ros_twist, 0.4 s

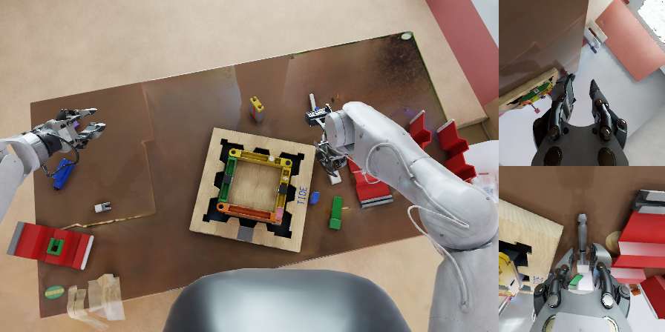R 505 -198 12, -2 0 -100, 30 -95 0, 28. L 543 411 172, 69 -53 -50, 70 29 65, 26. Camera 190 16 1005, 28 1 -96, 4 -100 0

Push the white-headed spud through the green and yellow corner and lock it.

right_twist: {linear: {x: 0.000, y: 0.001, z: 0.001}, angular: {x: 0.01, y: 0.01, z: 0.01}}
right_gripper: {position: 0.000}
left_twist: {linear: {x: 0.000, y: 0.000, z: 0.000}, angular: {x: 0.00, y: 0.00, z: 0.00}}
left_gripper: {position: 0.040}
